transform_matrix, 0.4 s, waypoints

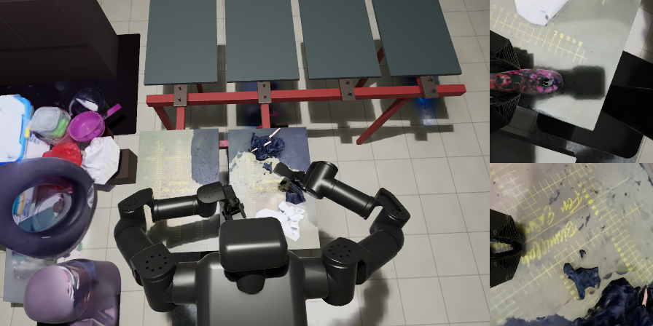R 372 -180 16, 19 28 -94, 84 -54 1, 7. L 212 39 22, -25 -8 -96, -36 93 1, 29. Camera 63 14 1337, 31 -2 -95, -4 -100 1
right matrix: 0.505 0.842 0.192 0.372 0.795 -0.540 0.275 -0.180 0.335 0.013 -0.942 0.016; gripper: 0.007
left matrix: -0.900 -0.356 -0.251 0.212 -0.347 0.934 -0.082 0.039 0.263 0.013 -0.965 0.022; gripper: 0.029

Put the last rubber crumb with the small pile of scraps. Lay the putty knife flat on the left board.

right matrix: 0.502 0.842 0.198 0.375 0.794 -0.540 0.280 -0.180 0.343 0.017 -0.939 0.032; gripper: 0.000
left matrix: -0.902 -0.357 -0.244 0.215 -0.346 0.934 -0.089 0.038 0.259 0.004 -0.966 0.048; gripper: 0.009
